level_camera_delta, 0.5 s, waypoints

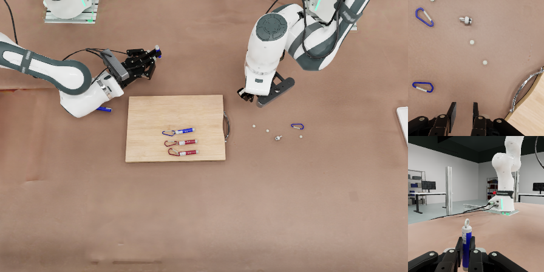R -160 943 618, 78 0 63, 63 0 -78, 13. L 169 941 452, 4 100 -3, -83 1 -55, 27. Camera 1030, 0 95 32, 100 0 0

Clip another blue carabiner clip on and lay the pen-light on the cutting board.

R500500500500500500487 L603522451502424504499
